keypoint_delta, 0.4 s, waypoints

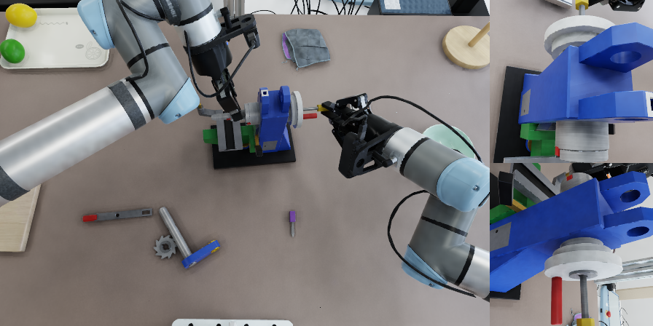R 190 600 344, -50 47 72, -5 -85 52, 16. L -10 597 334, 34 85 -40, 10 -46 -88, 22. Camera 774, 1 94 34, 100 -1 0

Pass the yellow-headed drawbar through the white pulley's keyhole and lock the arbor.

R484500498498486509500513492 L500500500498510519502490481
